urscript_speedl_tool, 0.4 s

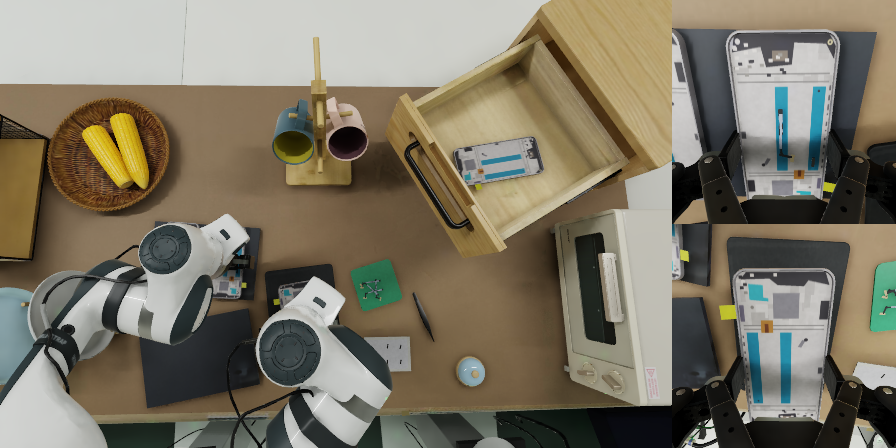R -43 762 -81, -2 100 -2, 99 2 17, 76. L -222 852 46, -1 100 0, 100 1 -5, 76. Camera 873, 3 99 16, 100 -3 0

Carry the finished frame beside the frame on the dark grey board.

speedl(in_tool([-0.005, -0.006, 0.113, 0.01, 0.00, -0.01]), a=5) # right
rq_move(81) # right
speedl(in_tool([0.001, 0.001, 0.000, 0.00, 0.00, 0.00]), a=5) # left
rq_move(80) # left
